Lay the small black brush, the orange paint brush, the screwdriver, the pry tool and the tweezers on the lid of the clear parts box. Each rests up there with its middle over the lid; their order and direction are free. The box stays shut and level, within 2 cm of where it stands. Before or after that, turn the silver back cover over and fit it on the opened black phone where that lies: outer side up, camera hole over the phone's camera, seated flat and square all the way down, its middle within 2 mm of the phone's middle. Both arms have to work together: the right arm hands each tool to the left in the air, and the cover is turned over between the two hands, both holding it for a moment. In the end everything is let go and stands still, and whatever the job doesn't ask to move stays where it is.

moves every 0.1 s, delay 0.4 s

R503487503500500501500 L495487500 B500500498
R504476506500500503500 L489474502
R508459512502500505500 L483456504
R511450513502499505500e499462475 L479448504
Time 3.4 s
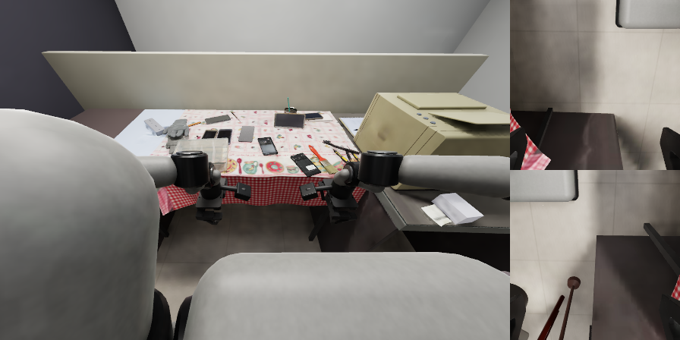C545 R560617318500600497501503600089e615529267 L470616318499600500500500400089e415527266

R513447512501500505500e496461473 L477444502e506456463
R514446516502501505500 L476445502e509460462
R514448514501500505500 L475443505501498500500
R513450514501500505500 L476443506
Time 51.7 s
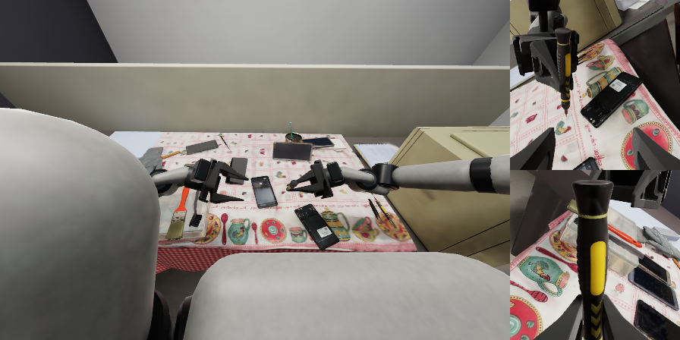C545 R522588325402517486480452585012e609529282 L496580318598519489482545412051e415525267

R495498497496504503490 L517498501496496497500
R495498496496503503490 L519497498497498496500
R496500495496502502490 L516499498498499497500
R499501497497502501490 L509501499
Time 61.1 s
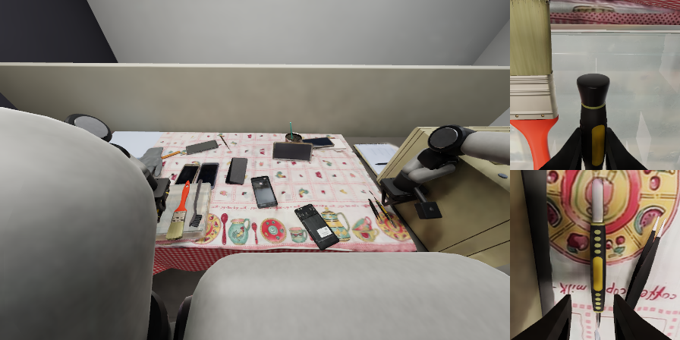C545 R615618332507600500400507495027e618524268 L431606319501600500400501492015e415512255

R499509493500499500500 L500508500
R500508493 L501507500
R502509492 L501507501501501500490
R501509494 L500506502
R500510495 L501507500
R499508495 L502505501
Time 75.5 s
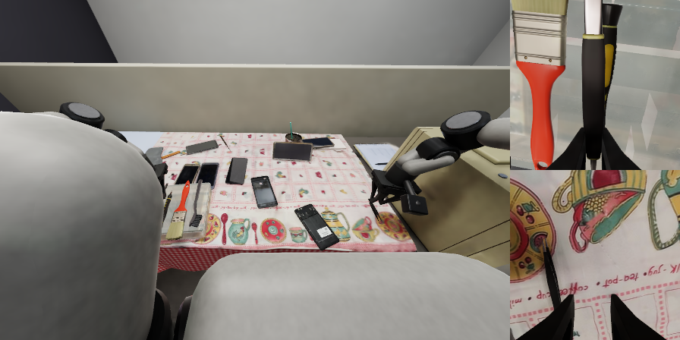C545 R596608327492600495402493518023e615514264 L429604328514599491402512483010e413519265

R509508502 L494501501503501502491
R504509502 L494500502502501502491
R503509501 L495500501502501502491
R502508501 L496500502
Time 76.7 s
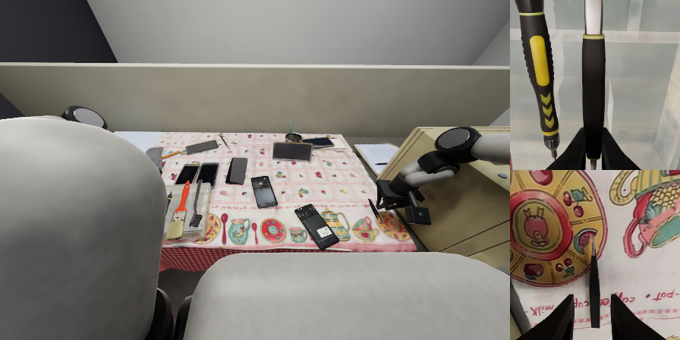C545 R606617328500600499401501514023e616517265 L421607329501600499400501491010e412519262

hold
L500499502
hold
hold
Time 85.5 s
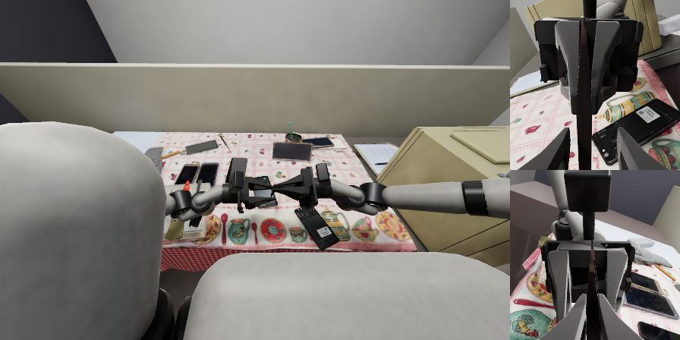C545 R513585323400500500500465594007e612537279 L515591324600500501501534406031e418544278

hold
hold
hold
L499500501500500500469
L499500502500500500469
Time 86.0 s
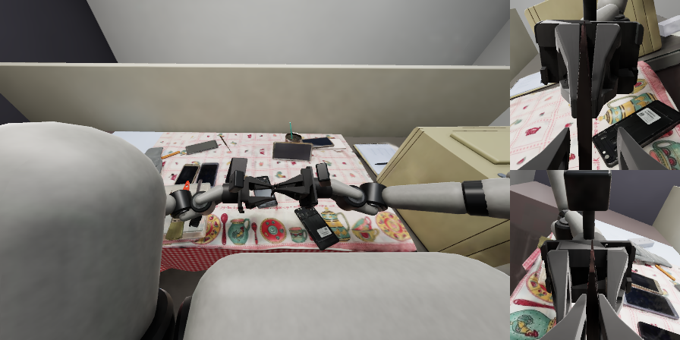C545 R513584323400500500500465594007e612537279 L515591324600500501501534406031e418544278

L499500502500500500483
L500500501500500500493
L500500500500500500493
L500500500500500500493
hold
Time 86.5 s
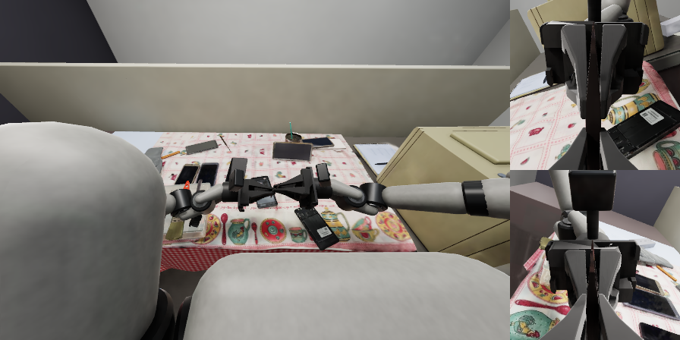C545 R513584322400500499499465594007e612537279 L515590324600500501501535406008e418544278

hold
R500500500500501500540
R500500500500501500540
R500500500500500500540
R499500498500499499540
R500500498500499499540
R500500499500500500526
R500500499500500500510
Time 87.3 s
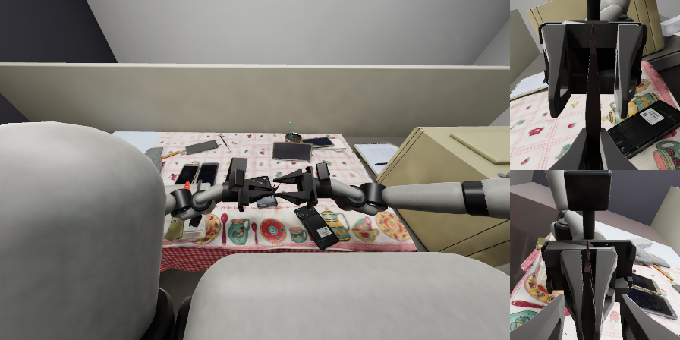C545 R513584323400500501501465594043e612537279 L515590325600500501501535406008e418544278

hold
hold
hold
hold
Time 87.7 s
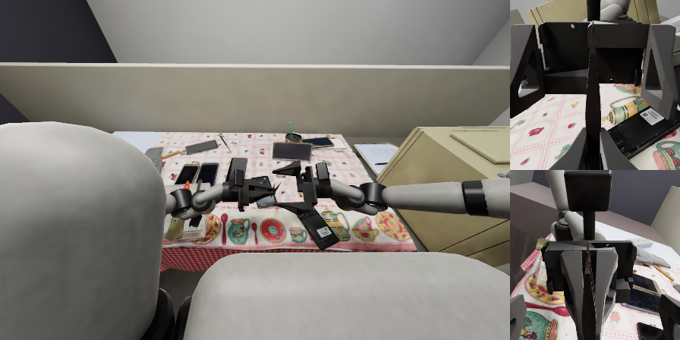C545 R513584323400500501501465594088e612536279 L515590324600499501501535406008e418544278

R509502502502498497500 L486500500501501501493
R518504503504495495500 L473501500502502503493
R518507508507493491500 L462503503504504508493
R512508513509492489500 L458503505507506512493
R504502512508494493500 L470499505506504509493
R500504510509493492500 L471500504507505510493
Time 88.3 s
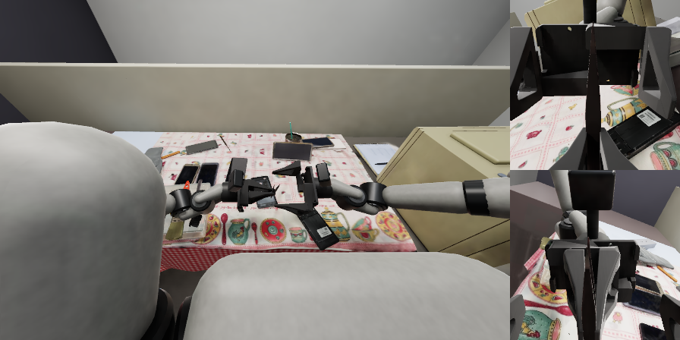C545 R514585322400502497497464593089e612536279 L514590323600499499499535406008e418543277

R498509509511490489500 L466501503508508513493
R497509514512489487500 L459502505510508516493
R495506515512489487500 L459500505511508516493
R495508513512489487500 L461502502510509516493
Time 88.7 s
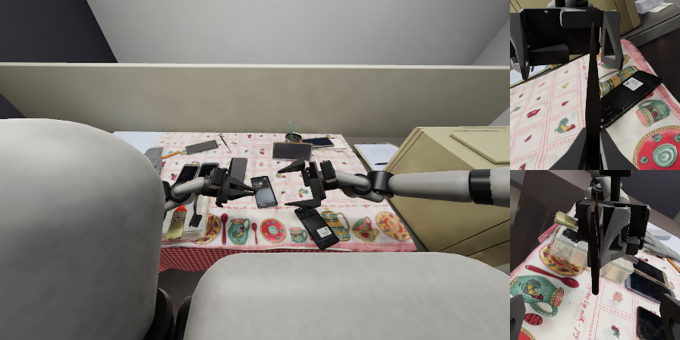C545 R518588325402515488483456588089e611533280 L501591324599513491487542410008e416536274

R496509513512489487500 L460503502510509516493
R495508514512489487500 L460503502510509516493
R495507514512489487500 L460502503510509516493
R495507514512489488500 L460502503510509515493
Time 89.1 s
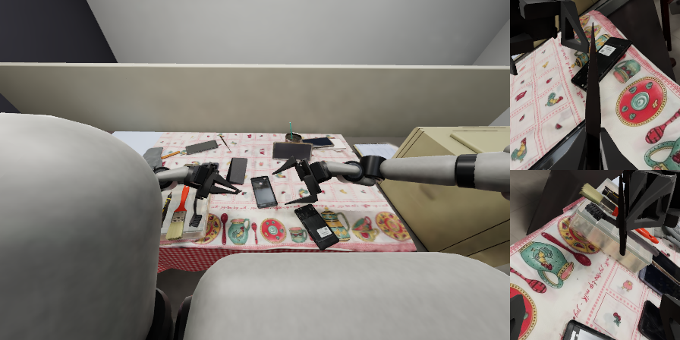C545 R517592328409534477462449577089e608533285 L487592325593533482467548419008e416531273

R495507515512489488500 L459502503509509515493
R495507515512489487500 L459504502509508516493
R495507514512489487500 L459504502510508516493
R495506515512489488500 L459503502510509516493
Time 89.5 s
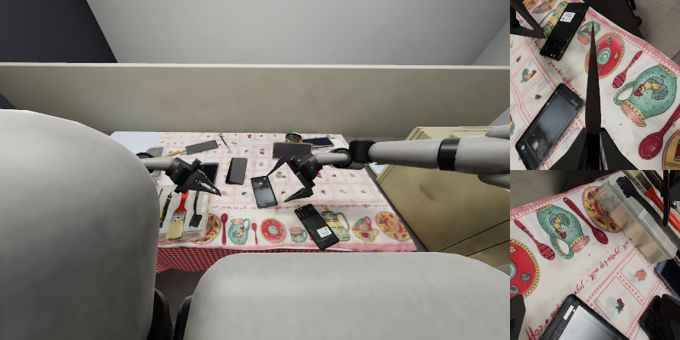C545 R516597332421554470441447560089e603531291 L473594326581554477447550432008e415527272

R495507515512490488500 L459503502509508515493
R494506514512490487500 L460504502509508515493
R494506514512489487500 L459505502509508515493
R494506515512489488500e485501511 L461506502510508515493
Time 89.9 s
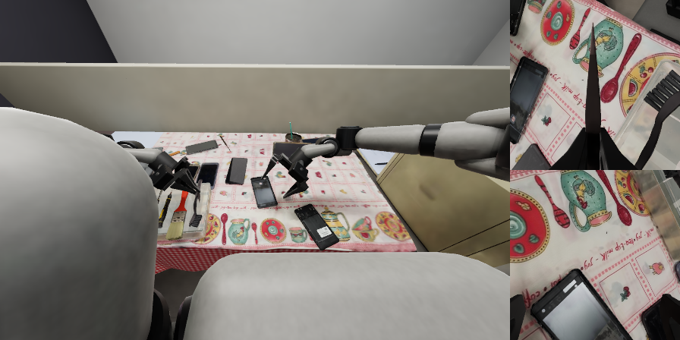C545 R515601336438572469423451540089e598530296 L458595327564573476428545447008e415524271

R494506515512489488500e485502511 L462508500509509515493e492502490
R494506514512490488500 L463510499508509514493
R495508513511489488500 L462513497507508514493
R496503509507494493500 L476511493503504508493
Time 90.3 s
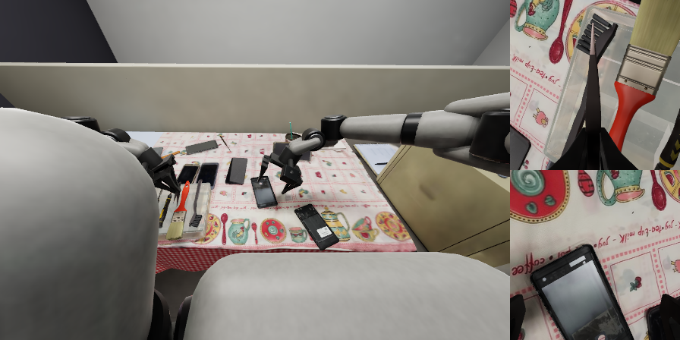C545 R513605340458587473410462519089e591529301 L442597329543588481413534463008e415522270

R496504508507494492500 L477509497504505508493
R497506511509492490500 L471510500507507511493
R495504508507493493500 L476508499505504509493
R497507505505494494500 L481512495502503507493
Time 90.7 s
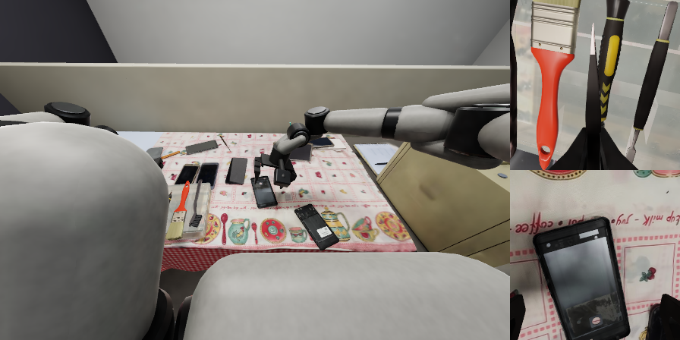C545 R511608345475595482403475501089e585529304 L428601329523597488405520477008e412523266

R500510507506495492500 L483512499504504506493
R501511507505495492500 L483510500504504506493
R496507504504495495500 L485508498502503506493
R499504503503498497500 L491504499502501503493
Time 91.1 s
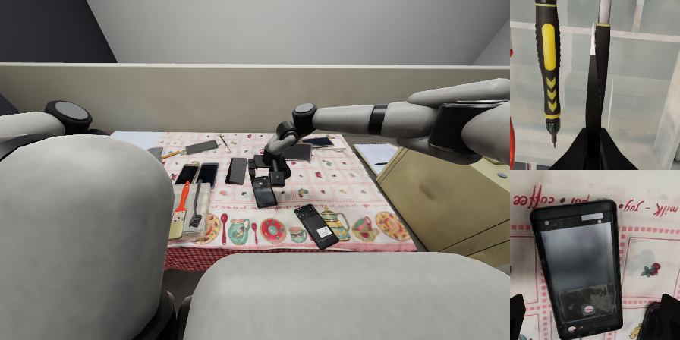C545 R510610348486599491402485489089e581529307 L419605330510599494402509486008e411523264

R501506501 L496504500
R502508502501499498500 L496505500501500501493
R500508502 L496505500
R499508501501499499500 L498504500500501501493
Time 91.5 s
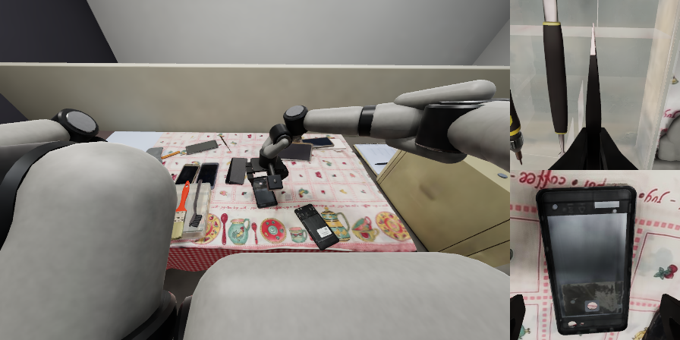C545 R509613350495600497402494482089e577530308 L414609330503600498400503490008e410524263

R500507501 L498504501
R499506500500500498500 L497504501
R499506501500500499500 L498504501501500501493
R499507501501499499500 L499504501
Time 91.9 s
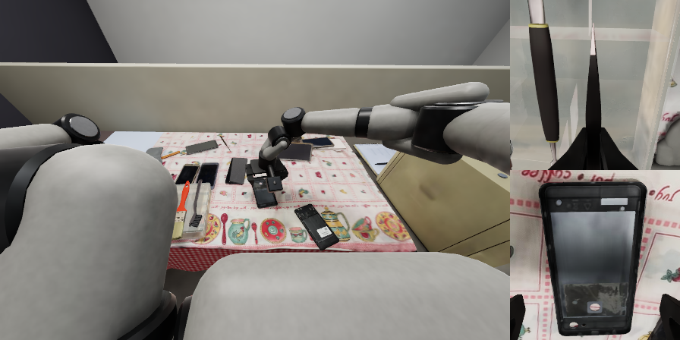C545 R510615351497600499402497481089e576531308 L412611329502600499400502491008e410524262

R501505501 L498503501
R500503500 L498502500
L499502500
L498502500
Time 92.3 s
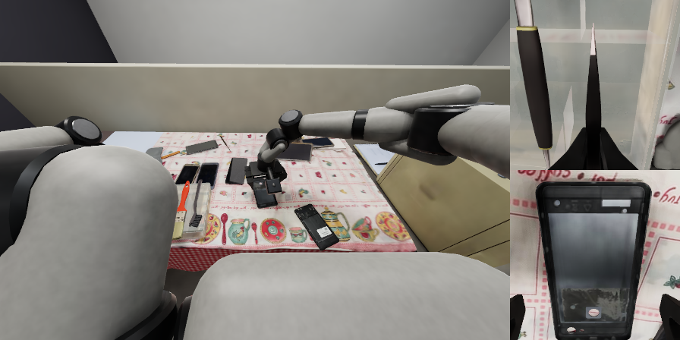C545 R510617351499600500402499479089e575532309 L412612329501600499400501491008e410525262

L498502500
L499502500
L499502500
L498502500
hold
L499502500
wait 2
R498504503500501500500 L499501500500500500521
R496509507 L499501500500500500521
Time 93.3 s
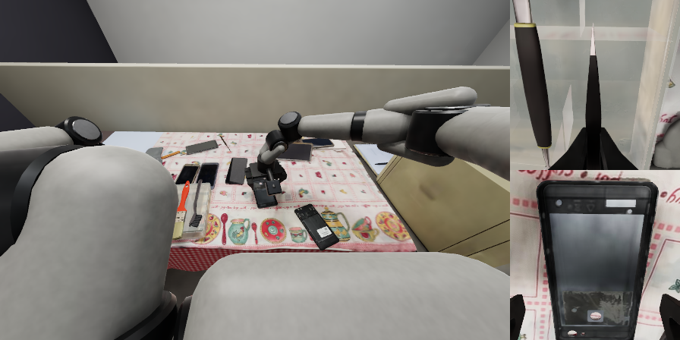C545 R510618351500600501402500479089e575532309 L412612330501600500400501491008e410525262

R497511506 L500491499500500500517
R497510501 L501482500
R496506500 L502480500
R497504501 L498484499
R498503501 L499487498
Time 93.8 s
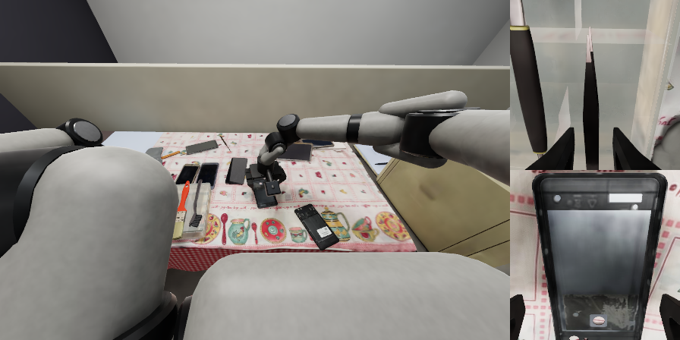C545 R510621353501600501402501480089e573534310 L411613329500600500400500491026e410525262

R498503501 L500488498
R498503501 L499487499
R498502501 L499489499
R498501501 L499491499
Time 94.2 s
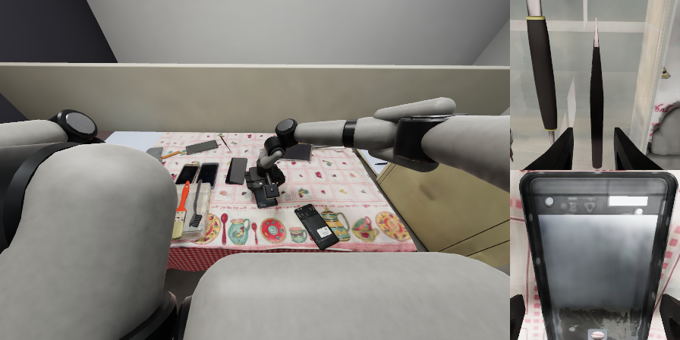C545 R510625353501600500402501480089e572536310 L412608330501600500400501491027e410522262

R498502501 L499491499
R498503501 L499490499
R498504500 L498490499
R499504500 L498492499
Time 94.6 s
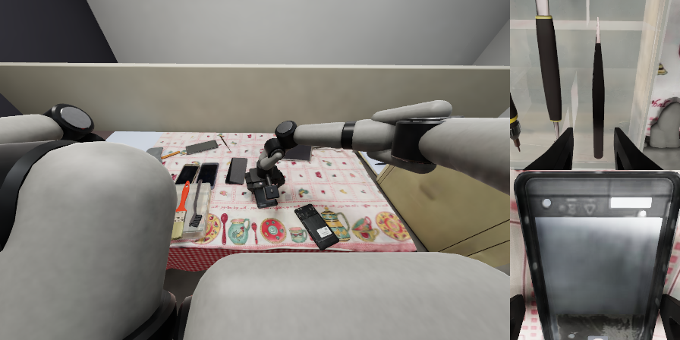C545 R510626353501600500402501480089e572537310 L412606330501600500400501491027e410521261

R498503501 L499494500
R498502501 L499495500
R498502501 L499495500
R498502501 L500495500
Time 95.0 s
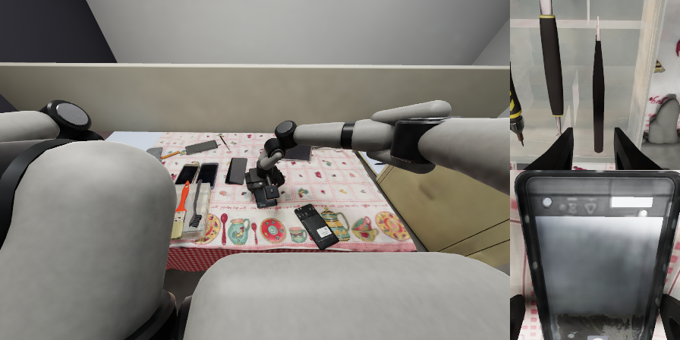C545 R509626353501600500402501479089e572537310 L412604330501600500400501491027e410520261

R498502501 L500495500
R498502501 L499496500
R498503501 L499498500
R498502501
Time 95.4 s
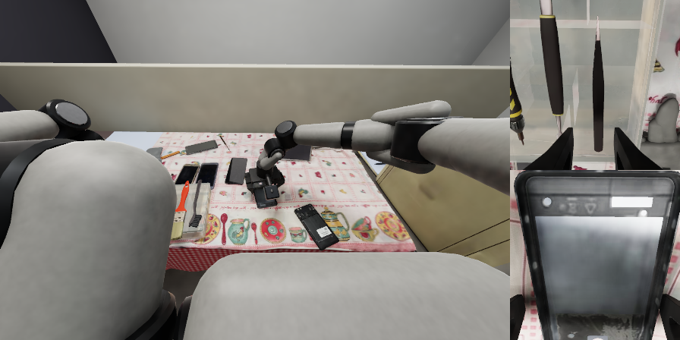C545 R509626353501600500402501479089e572537310 L412604330501600500400501491027e410520261

R498502501
R498502501
R498502501
R498502501
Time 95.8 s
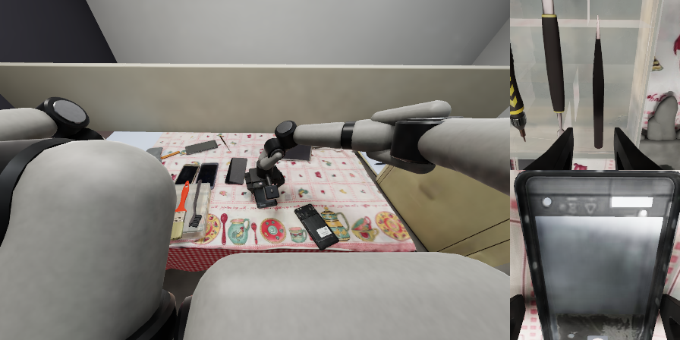C545 R509626353501600500402501479089e572537310 L412603330501600500400501491027e411520261

R498502501
R498502501500501501460 L507498499498499497540
R498502501500501501460 L514496498496497494540
R502489500498503502460 L521495498494494490540
R503476498496504504460 L527496496492492488530
R503469494493507508460 L530496496492492487518
R503467494492510511490 L531493498493492486507
R504473492491511512490 L530492498492492487500
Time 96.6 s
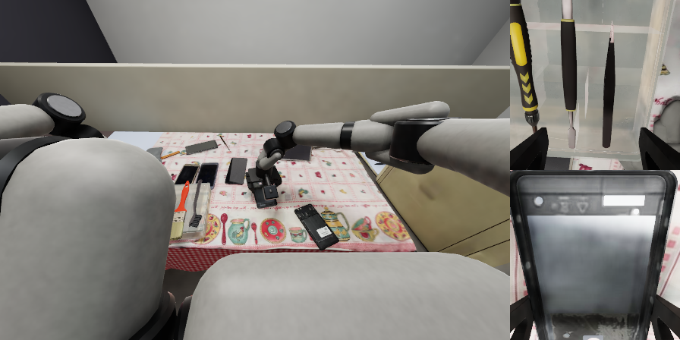C545 R508626353499600500402499480075e572537310 L415600329507600496401506488066e411520262

R505479491490512513490 L529493497492492487500
R503481492490512514490 L530492499492493487500
R502482492490512514490 L529492498492492487500
R502485491489512514490 L530493498492492487500
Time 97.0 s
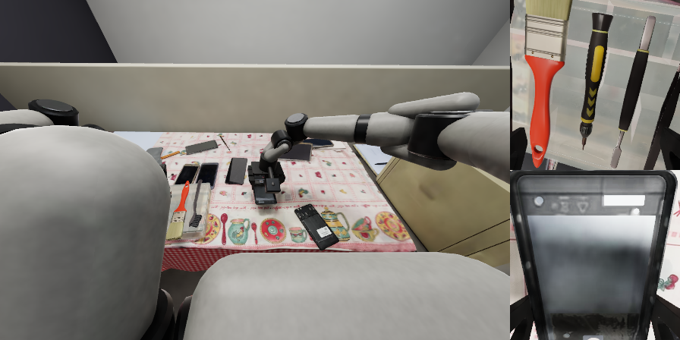C545 R509617348487599489401486491075e578534308 L427598327526596486406522474089e412522265

R502486490489512514490 L530493498492492487500
R502485491490512514490 L529494497492492487500
R501484491490512514490 L529494496491492487500
R502485490489512514490 L529494495491492487500
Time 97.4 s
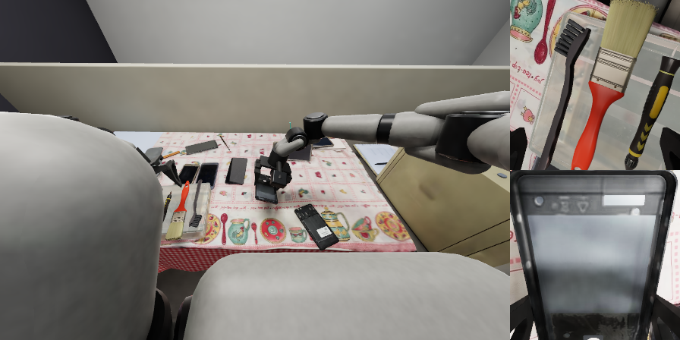C545 R510610344468592478405469511075e586532304 L439594325546586479416536460089e414521267

R503486490489512513490 L530494496491492487500
R503486490489511513490 L531493496491492487500
R503487488489511513490 L530493495491491487500
R503488487489511514490 L530493495491491486500
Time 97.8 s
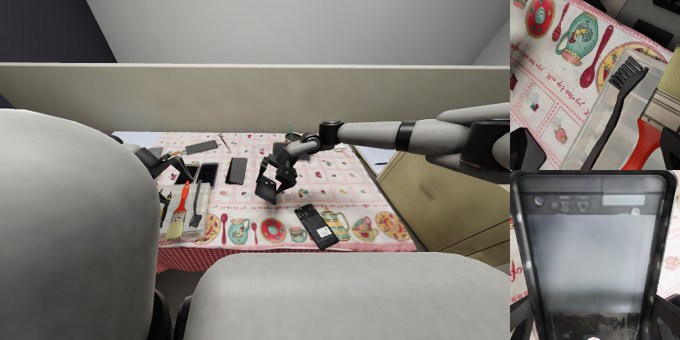C545 R510606340450582472414457528075e593533301 L449591324562575477427544447089e414521267

R503487488489511514490 L529493495491491486500
R503487488489512514490 L529494495490491487500
R503486488489512514490 L530495494490491486500
R503487488488511513490 L529494495490490486500
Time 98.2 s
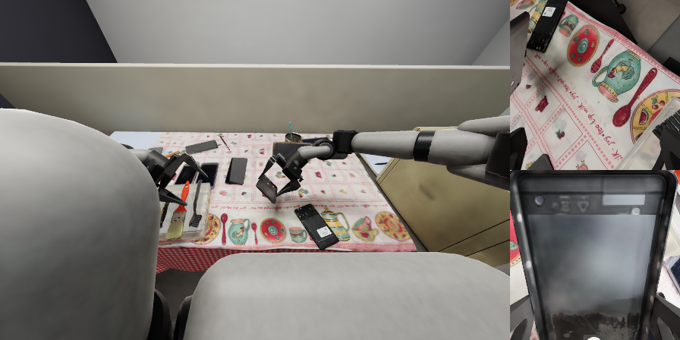C545 R511600336429564471432448551075e600534295 L463587323579557477444550433089e414522267

R503486489489511513490 L528494496490490486500
R503485488489511514490 L528493496490491487500
R503485488489511514490 L528493496490491487500
R504486489489512514490 L530494495491491486500
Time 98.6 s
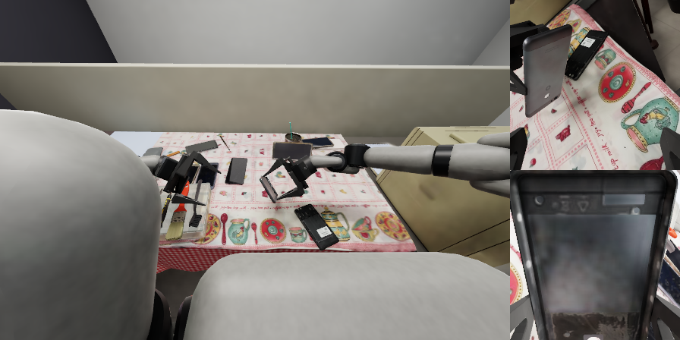C545 R512596331414545475451446569075e605535289 L475583321591538481463550422089e414523265

R504485489489512514490 L530495495490490486500
R504488491491510512490 L530497495492493489500
R503491494493507509490 L526498496494496493500
R501491496495505507490 L522499497496497495500
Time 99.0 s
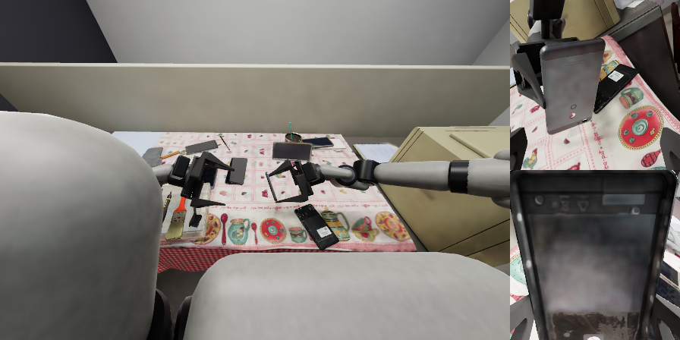C545 R512591327406528482470451582075e609536284 L485580320597521487479546413089e414524265

R501491497496505506490 L518501496497498496500
R501493498497504504490 L514502496497499498500
R502494498498503503490 L512502497
R501494499498502503490 L511502497499499499500
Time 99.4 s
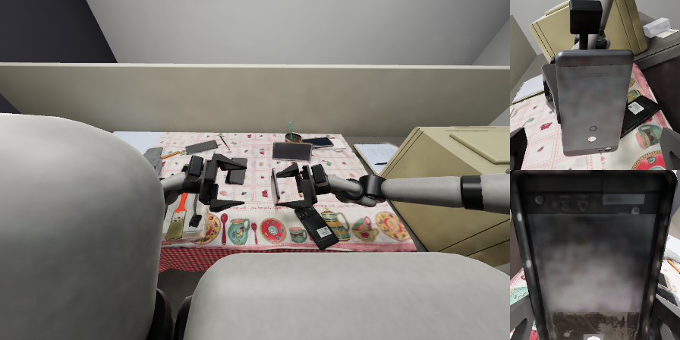C545 R513588323401510493489459591075e612537280 L496577320600503498497538408089e414527266

R501494499498502504490 L510502497
R501495498499502503490 L509502497
R501495498499502503490 L508503498
R500495499499502503490 L508503497
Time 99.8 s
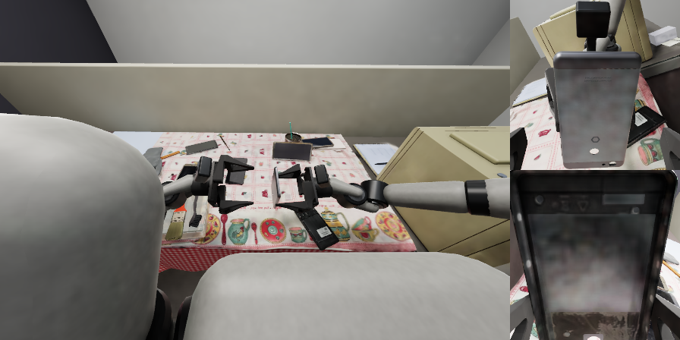C545 R513586322400506497495463593075e613537278 L500577319600501500500536407089e414528266

R500495499499502502490 L508502497
R501495498499501502490 L508502497499500499500
R501496500 L506502497
R501496501 L504502497
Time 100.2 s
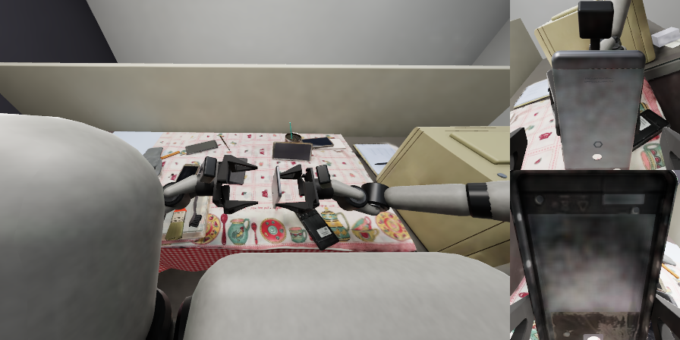C545 R514586322400503499498464593075e613537278 L503577319600500501500536407089e414529267

R501497500 L503503497
R501497501 L503503497
R501497501 L503503497
L503503497
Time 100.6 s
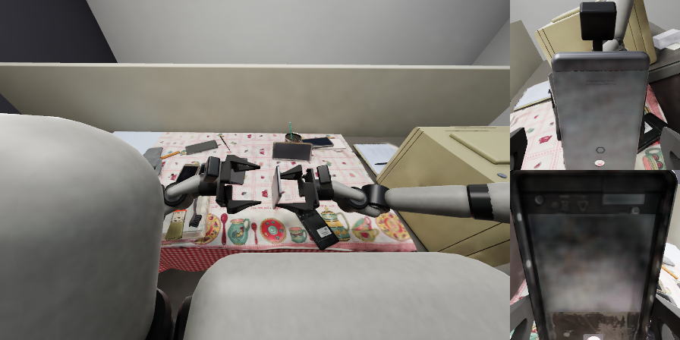C545 R514585321400502499499465594075e613537277 L504576319600499501501536407089e414529268

L502502498
hold
hold
hold
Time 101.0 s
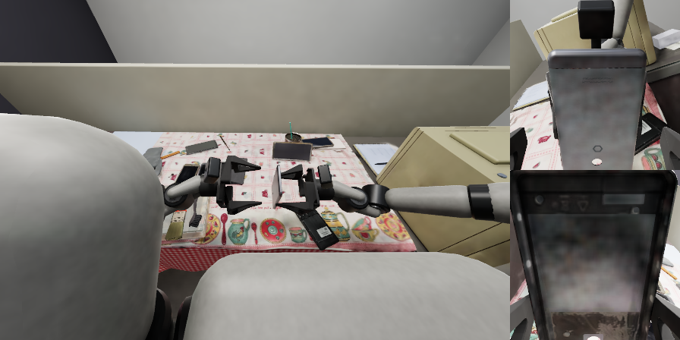C545 R514585321400501500499465594075e613537277 L505577319600499501501536407089e414529268

hold
L508501500
L514501500
L512499500
L510500500
L509501501
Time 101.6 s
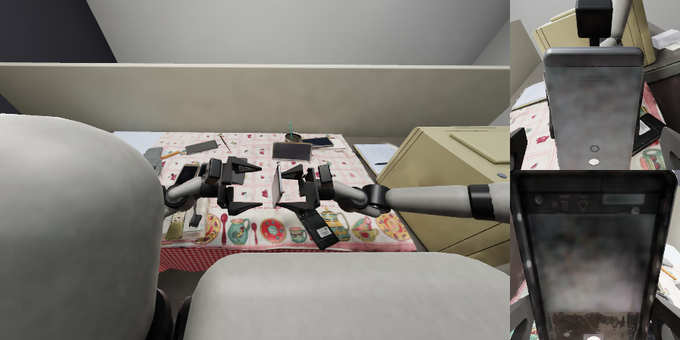C545 R514584321400501500500465594075e613537277 L506577319600499501501535406089e414530268

L510499500
L507499500
L505499500
L505499500
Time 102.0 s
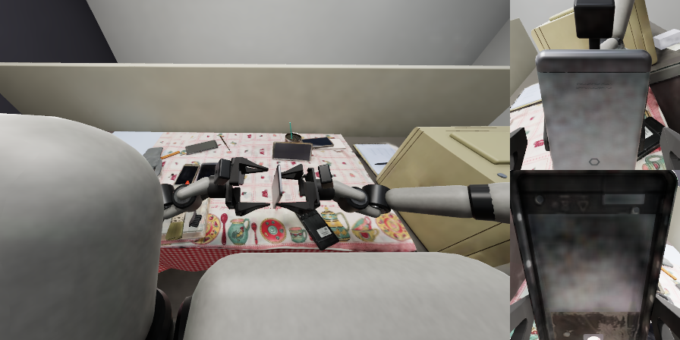C545 R514584321400501500500465594075e613537277 L510578319600499501501535406089e415531270

L505500500
L505500500
L505499500
L504499500
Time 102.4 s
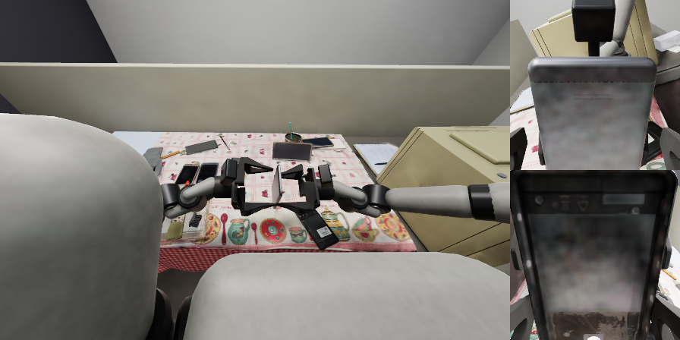C545 R514584321400501500500465594075e613537277 L513578319600499501501535406089e415532271

L502499500
hold
hold
hold
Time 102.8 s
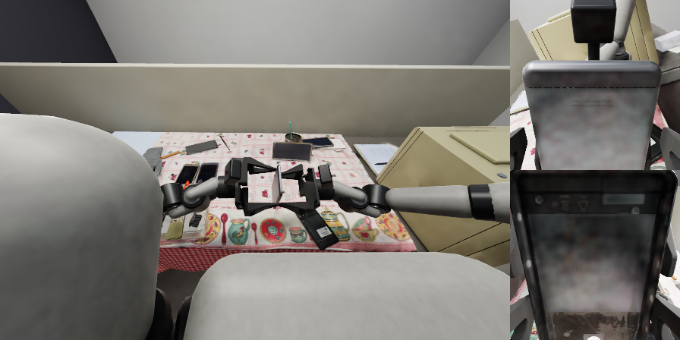C545 R514584321400501500500465594075e613537277 L515578318600499501501535406089e416533272

L500500501500500500460
L500500500499500500460
L500500500500500500460
L500500500500500500460
L500500500499500500460
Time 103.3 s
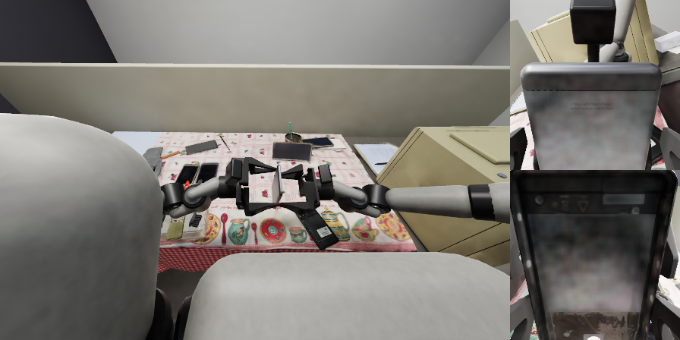C545 R514584321400501500499465594075e613537277 L515578318600499501501535406082e416533272

L500500500500500500460
hold
hold
hold
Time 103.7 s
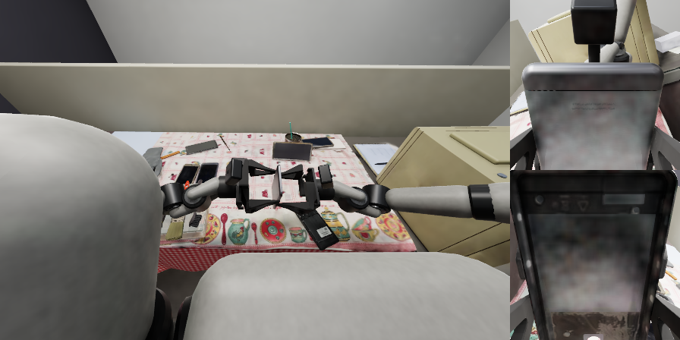C545 R514584321400501500499465594075e613537277 L515578319600499501501535406075e416533272

hold
R499500500500500500516
R500500500500500500516
R500500500500500500514
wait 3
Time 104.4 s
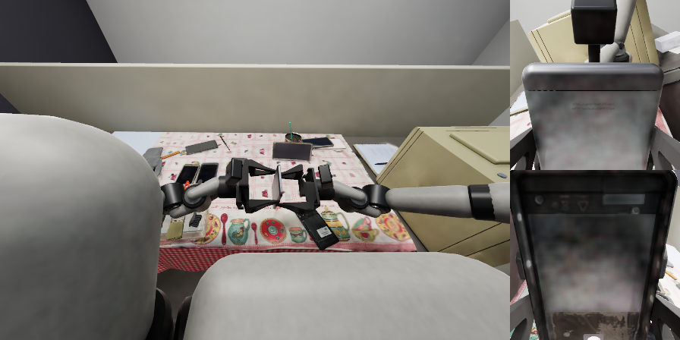C545 R514584321400501500499465594081e613537277 L515578319600499501501535406075e416533272

hold
R513501500501499499500
R526502500502498498500
R536508501504495493500 L497502500501501503490
R539510502507492490500 L495505499502503506490
R528505504507493493500 L494505499502503506490
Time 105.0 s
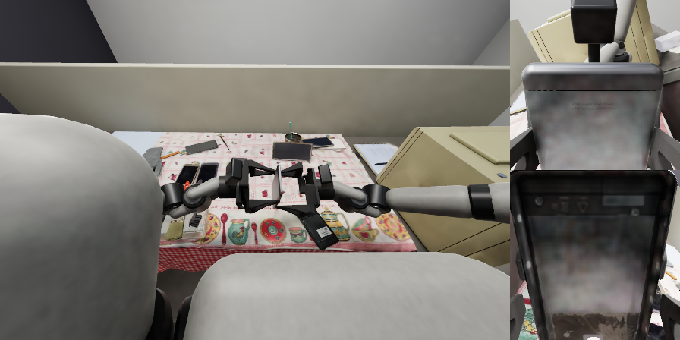C545 R514584321400500499499465594089e613537277 L515578319600499501501535406075e416533272

R524505504507492492500 L501509499504504510490
R524509500508489489500 L507513498506505515490
R527509504510488488500 L512513497508507517490
R526508504511487488500 L515511495508508516490
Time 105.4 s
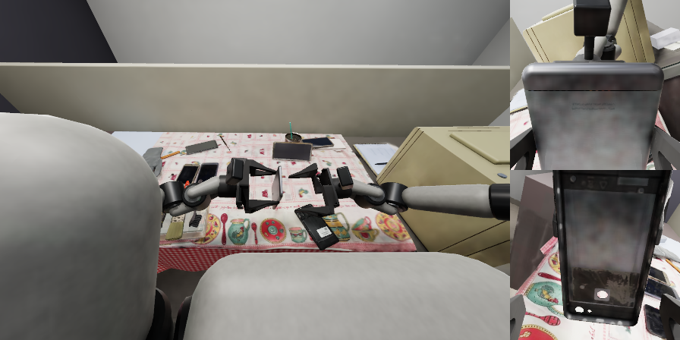C545 R527586321401508492490460591089e615534274 L516578318600502498498536407075e416532272

R525510502510487488500 L515511495507508516490
R523510501510487488500 L514512495507508516490
R524510502510487488500 L514511496508508516490
R524510502511487488500 L514512496508508516490
